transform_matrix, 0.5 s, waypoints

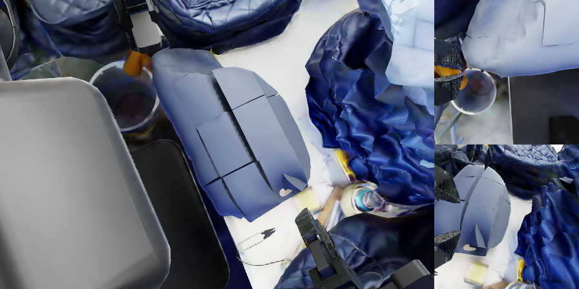R 336 -116 239, 15 72 -67, 35 -68 -65, 41. L 174 390 71, -8 -13 -99, -100 6 7, 7. Camera 179 -51 1001, 7 16 -98, 92 -38 0
right matrix: 0.925 0.351 0.147 0.336 0.141 -0.675 0.724 -0.116 0.353 -0.649 -0.674 0.239; gripper: 0.041
left matrix: -0.049 -0.996 -0.077 0.174 -0.990 0.059 -0.127 0.390 0.131 0.070 -0.989 0.071; gripper: 0.007

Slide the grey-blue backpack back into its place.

right matrix: 0.925 0.350 0.149 0.336 0.135 -0.669 0.731 -0.116 0.355 -0.656 -0.666 0.239; gripper: 0.042
left matrix: -0.048 -0.996 -0.081 0.173 -0.991 0.057 -0.117 0.382 0.121 0.075 -0.990 0.067
